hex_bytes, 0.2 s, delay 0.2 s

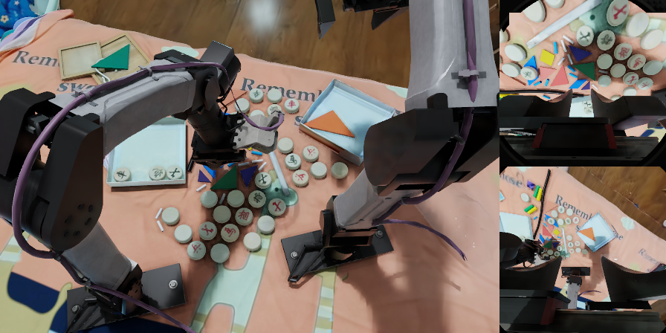R 156 397 449, -9 89 45, 98 -1 22, 87. L -63 639 337, 32 95 -6, -13 -2 -99, 40. Camera 716, 0 90 44, 100 0 0

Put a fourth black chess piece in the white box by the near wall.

80080080080080080000092F7EE8B78288168698C7
